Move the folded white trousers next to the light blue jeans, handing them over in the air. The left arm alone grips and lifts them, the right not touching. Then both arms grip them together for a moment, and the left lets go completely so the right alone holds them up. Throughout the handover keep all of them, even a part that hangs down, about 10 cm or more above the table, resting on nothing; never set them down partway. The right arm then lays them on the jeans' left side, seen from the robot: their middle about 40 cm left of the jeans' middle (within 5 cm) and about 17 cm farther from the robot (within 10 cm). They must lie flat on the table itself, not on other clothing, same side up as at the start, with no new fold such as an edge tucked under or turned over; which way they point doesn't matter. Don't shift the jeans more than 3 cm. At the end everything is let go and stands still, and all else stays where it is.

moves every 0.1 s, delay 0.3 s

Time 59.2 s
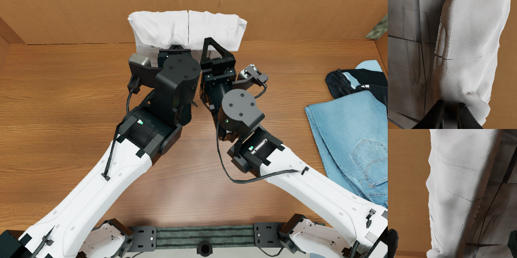C569 R506608337476498597502600503088 L489606342497522598501402522009

R498502511
R499503510500499500490
R500501510500499500491
R500501511
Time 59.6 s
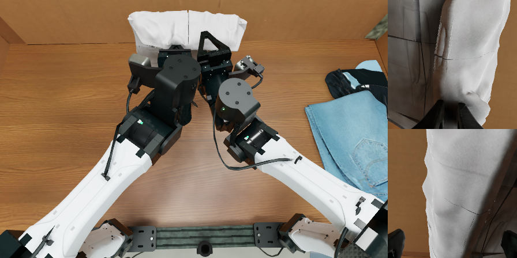C569 R504607341474497597502600503077 L489606342497522598501402522009

R499502511
R499503511
R500503510
R501503507499500499460
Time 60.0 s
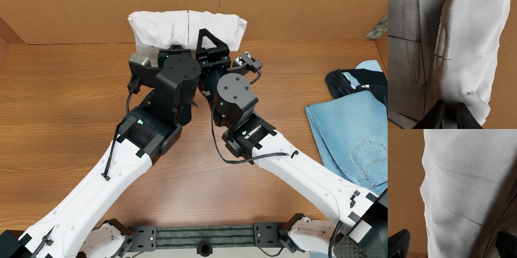C569 R504607344474496596501600504068 L489606342497522598501402522009

R502502505499500499460
R502503503499500499460
R502505503499500499470
R503508503498500498477 L501498498
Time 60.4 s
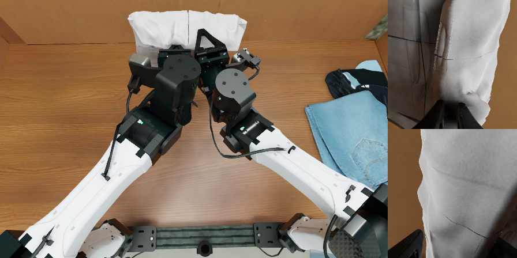C569 R503606346474496596501600504030 L488606342497522597501403522009

R503507503499500498480 L501498498
R503507503499500498480 L501498498
R503507503499501498480 L501498498
R503507503 L501499498
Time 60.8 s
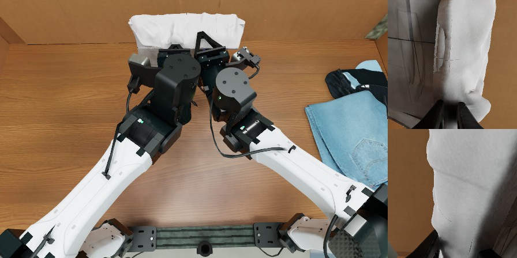C569 R503606346473496596500600505020 L488606342496522597501403522009

R503507502 L501499498
R502507502 L501499498
R502507502 L501499498
R502507502 L501499498
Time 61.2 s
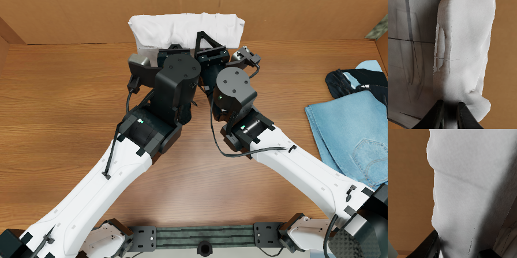C569 R503606346472496596500600505020 L488606342496522597501403522009

R502507502 L501499498
R502507502
R502506502
R502506502
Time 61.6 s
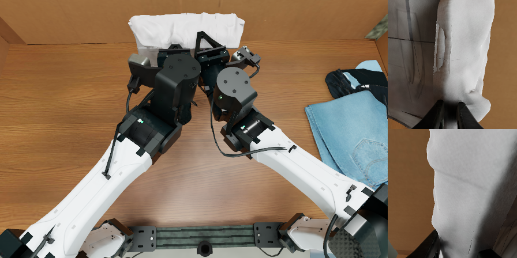C569 R503606346472495596501600505020 L488606342496522597501403522009

R502506502
R502505502
R502505502
R502505502
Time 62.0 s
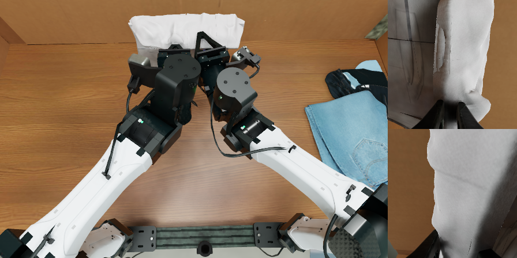C569 R503606346472495596501600505020 L488607342496523597501403523009

R501505502
R501504501
R501504501
R501504502
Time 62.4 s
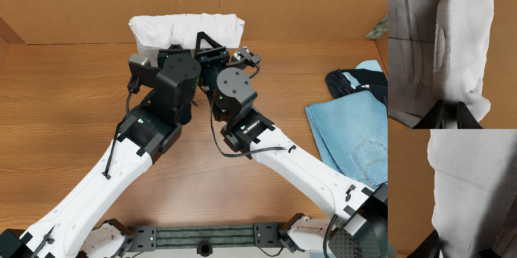C569 R503606346472495596501600505020 L488607342497523597501403523009

R501504501
R501504501
R501504501
R501503501
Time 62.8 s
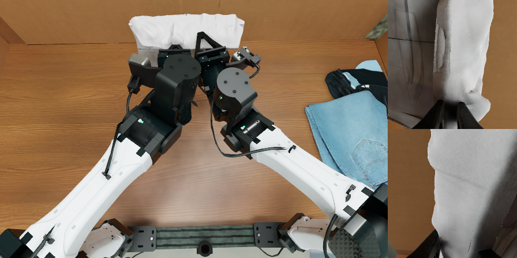C569 R503606346472496596501600505020 L488607342497523597501403523009

R501503501 L500498500
R501503501 L500498500
R501503501 L500498500
R501503501 L499498500
R501503501
R501503501 L500498500
R501503501
R501503501
R501502501
R501502501 L499498500501500500527
R501502501 L499498500501500500527
R499497499 L497505501498499501518
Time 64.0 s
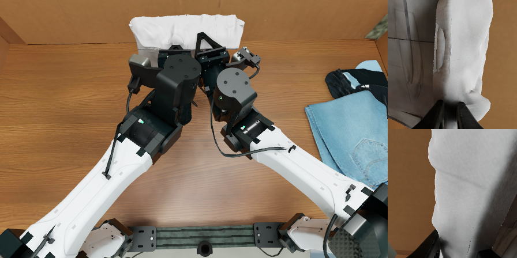C569 R503606346472496596501600505019 L488607342497523597502403523009

R494464490507497508490 L499527510493497505500
R493443487512495512490 L502536514491498507500
R494445488511495511490 L501530512492498505500
R495452489509496509490 L497518496495498504505
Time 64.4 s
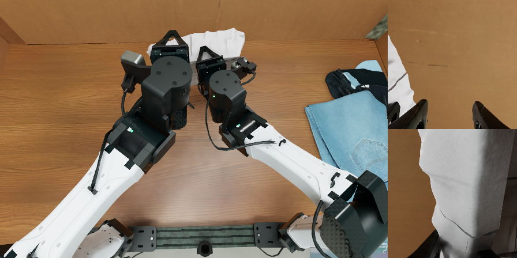C569 R506621350478509597512599493019 L488598339500515599497401515035

R496467491506497507490 L494505481498498502505
R495486495502497504490 L487498471499498500507
R496503499 L482492464500498499505
R507515512496496498490 L473491469502498498508
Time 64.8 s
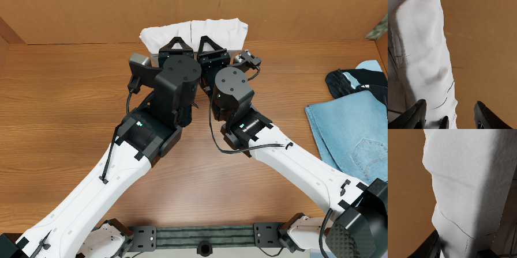C569 R505607347476497597503600504019 L489605340498522598502402522039

R518522522494494497490 L468496475501498498506
R525527529492492497490 L466503480
R528529531491492497490 L464505484499500500505
R524532531491490497490 L464505484499501500505
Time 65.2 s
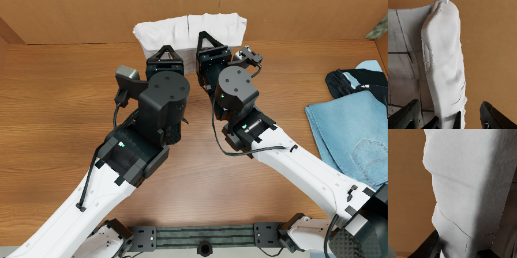C569 R506607348471497596501600503019 L482601329498520598501402520049

R519533530491488498490 L465505484
R517534531491487498490 L467505484499503501506
R518535531490486498490 L468506485499504501506
R519533531490487498490 L470507485498505501500
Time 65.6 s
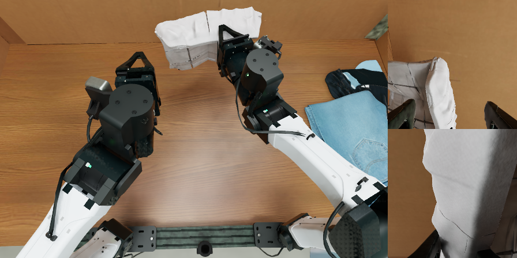C569 R518612358466504594503600497019 L468600324494520598499402520054

R520532531491487498490 L484507490498505501500
R520532530491487498490 L499507495498506501500
R520532529491487498490 L506510499498505501500
R520538523492488498490 L503511500498503501500
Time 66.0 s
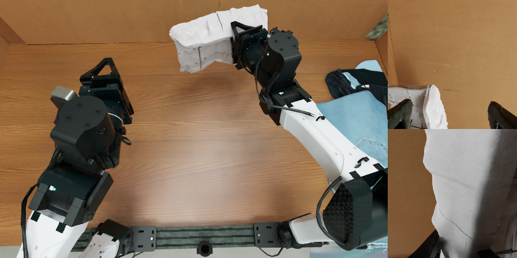C569 R527618367457512589504599488019 L455599319493519598498402519059

R520544518493488497490 L502510500498502501500
R514541511494490497490 L501508499
R512541497495492498490 L500505499
R512540484497495498490 L500503499
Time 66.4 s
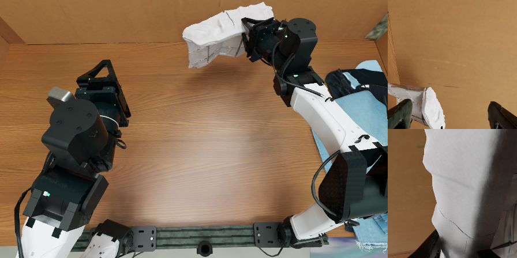C569 R535625375448518584505598482019 L457600319496521598500402521059

R510539481497496498490
R513537471495498498490
R516523464
R518513459
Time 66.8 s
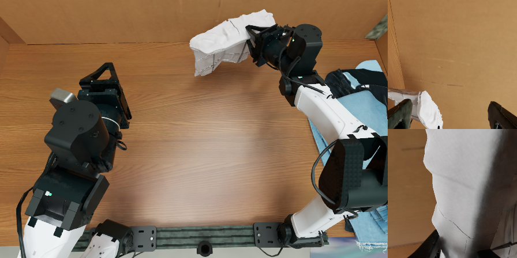C569 R538635373444521580507598479019 L457602319497522598500402522059

R518510458
R517515457
R516521457
R515528458497499498490
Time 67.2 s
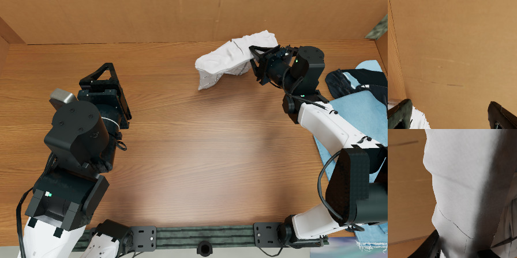C569 R543640362444521580507598479019 L457602319497522598500402522059

R515532460496499498490
R515535462495499498490
R514544464493499498490
R513553464491499498490
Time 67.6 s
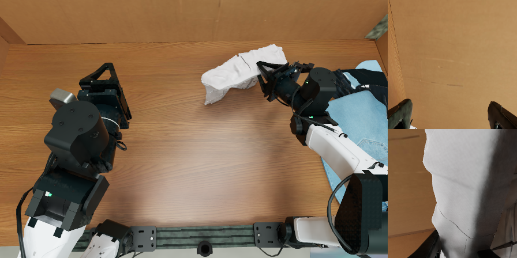C569 R547642350444520580507598481019 L457602319497521598500402521059

R512561465489499498490
R511569464485499497490
R511573463482499497490
R511566463484499496490
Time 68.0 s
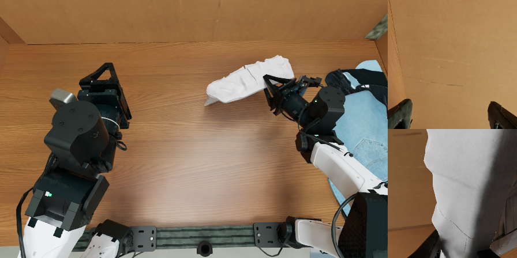C569 R552645341444517581508598485019 L457602319497521598500402521059

R512559463486500496490
R511553462487499496490
R510549461488498496490
R509549458487498496490
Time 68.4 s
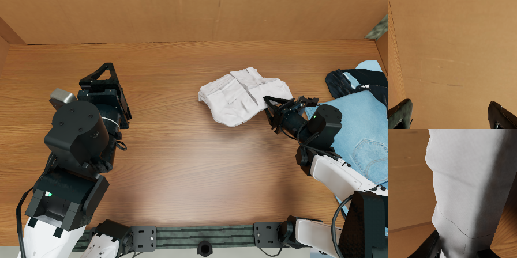C569 R555662331445530578510595471018 L457602319497521598500402521059

R508550455486497496490
R507548455487497496490
R503539464490496497490
R500535467491496498490
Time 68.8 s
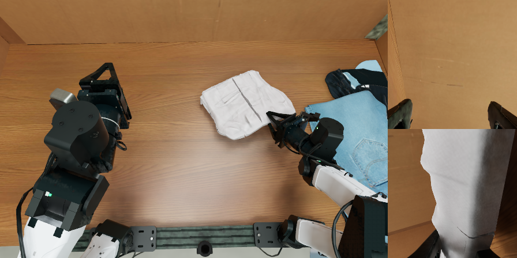C569 R560671322448539576513591462018 L457602319497521598500402521059

R500533468491497500490
R499534467490497500490
R498532469490497501490
R497530471491497501490
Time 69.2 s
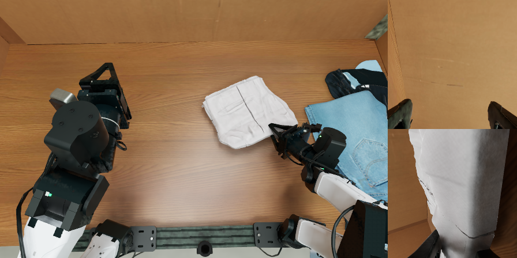C569 R563677316449544574518589458018 L457602319497521598500402521059

R496528472491497502490
R495528472490498502490
R495527473491498502490
R495527473491498502490
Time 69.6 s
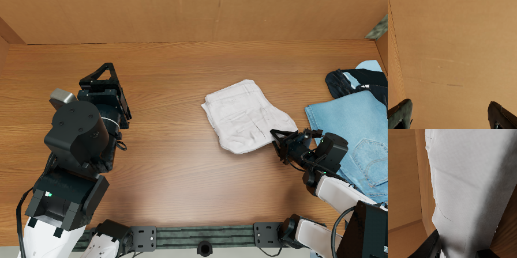C569 R564680313450547573519588456018 L457602319497521598500402521059

R495527473490498503490
R494525475491498503490
R493523477492498503490
R492522478492498503490
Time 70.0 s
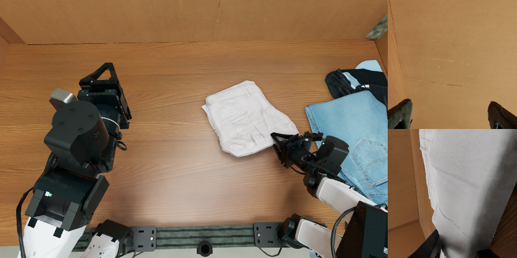C569 R565682311450549572520587455018 L457602319497521598500402521059

R492522478492498504490
R492522479492498504490
R492521479491498504490
R492517483493498504490
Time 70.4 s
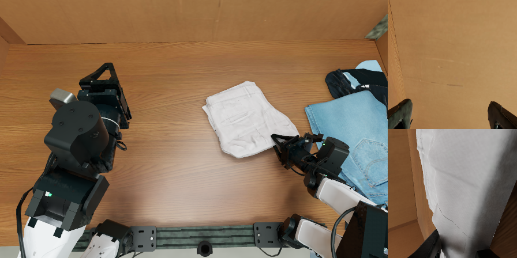C569 R565682311450549572521587455018 L457602319497521598500402521059

R493512488495498503490
R495507493497498502490
R498503497
R499501499
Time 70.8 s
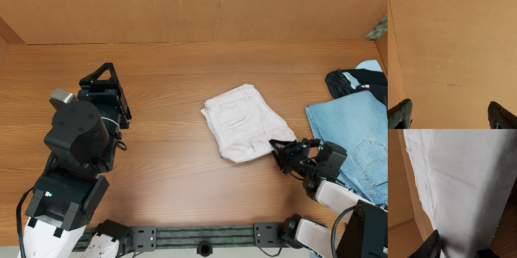C569 R564687306449552568519584450018 L457602319497521598500402521059

hold
hold
hold
hold
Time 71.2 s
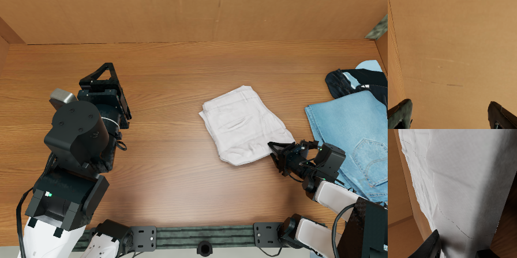C569 R564687305447552567519584450018 L457602319497521598500402521059

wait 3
R501500501500501500530
R501500501500501500530
R501500501500501500521
R502500501
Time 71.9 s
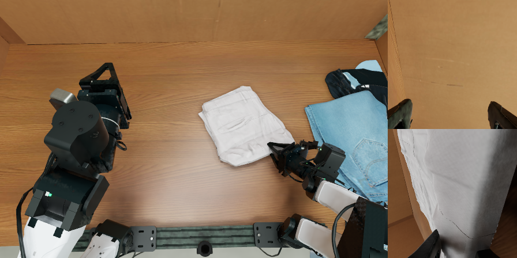C569 R563687305447552567519584449025 L457602319497521598500402521059

R502500501
hold
R505498494499501499510
R508497487499501498510
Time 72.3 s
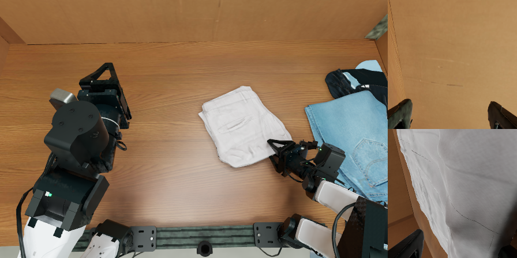C569 R563688305447552566519584449047 L457602319497521598500402521059

R512489482498500496513
R514482481499498494509
R514466487504497493507
R514453493509496492500
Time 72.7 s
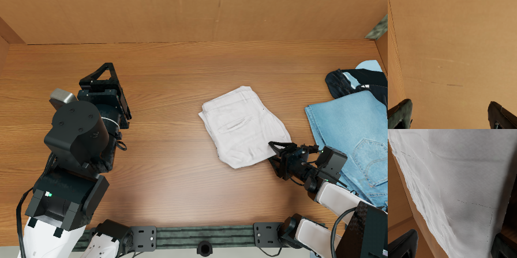C569 R565689299447557563514579440061 L457602319497521598500402521059

R511440498513496493500
R509434500514496494500
R506453502512496495500
R504474503510496495500
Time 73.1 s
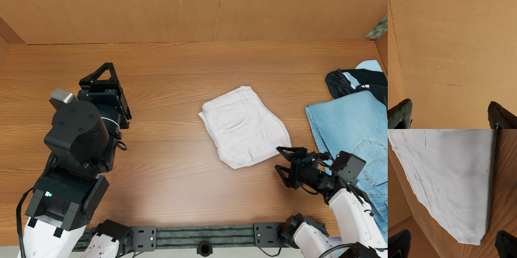C569 R568677294447559561514577437067 L457602319497521598500402521059

R501492501505497497500
R500495500503498497500
R501496501503499498500
R501496501502499498500
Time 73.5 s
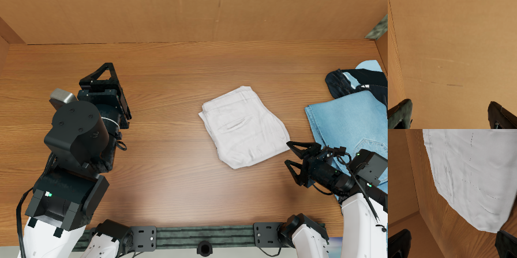C569 R569666294448555565517581444067 L457602319497521598500402521059

R501496500502499498500
R500497500
R500498500
hold
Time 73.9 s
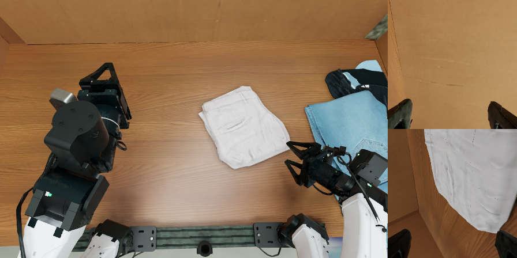C569 R569665294448555565519582445067 L457602319497521598500402521059

hold
hold
hold
hold
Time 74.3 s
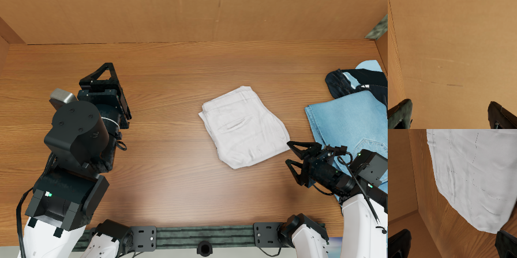C569 R569665294448555565520582447067 L457602319497521598500402521059

hold
hold
hold
hold
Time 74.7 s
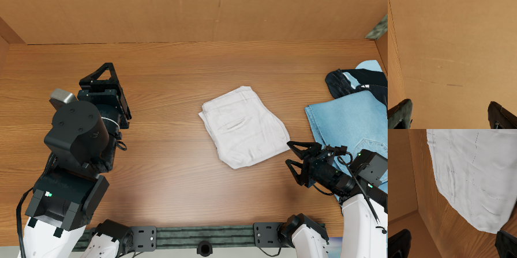C569 R569665294448555565520582447067 L457602319497521598500402521059

hold
hold
hold
hold
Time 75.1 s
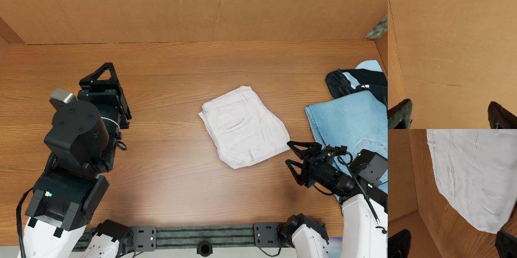C569 R569665294448555565520582447067 L457602319497521598500402521059

done
